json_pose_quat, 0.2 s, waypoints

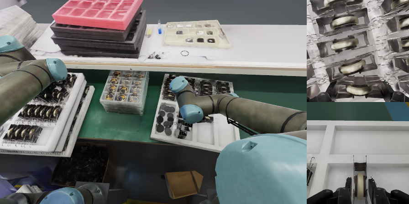R 414 -254 56, -9 -58 -81, -99 15 0, 29. L 464 525 167, 3 1 -100, 96 -29 3, 71. Camera 73 -2 753, 53 5 -85, 5 -100 -3
{"right": {"position": [0.414, -0.254, 0.056], "rotation": [0.235, 0.620, -0.721, 0.202], "gripper": 0.029}, "left": {"position": [0.464, 0.525, 0.167], "rotation": [0.005, 0.803, 0.596, 0.018], "gripper": 0.071}}

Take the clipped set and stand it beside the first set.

{"right": {"position": [0.415, -0.254, 0.071], "rotation": [0.235, 0.619, -0.721, 0.203]}, "left": {"position": [0.464, 0.525, 0.182], "rotation": [0.004, 0.803, 0.596, 0.017], "gripper": 0.031}}
